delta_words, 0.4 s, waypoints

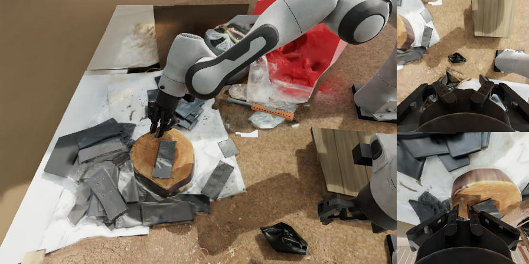R -142 718 480, -37 82 -43, 73 -3 -68, 23. L 285 493 119, 2 100 0, 99 -2 -17, 85. Camera 806, 0 83 55, 100 0 0

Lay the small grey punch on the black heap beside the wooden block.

R left 2 down 11 near 2 tipleft 2 close 23
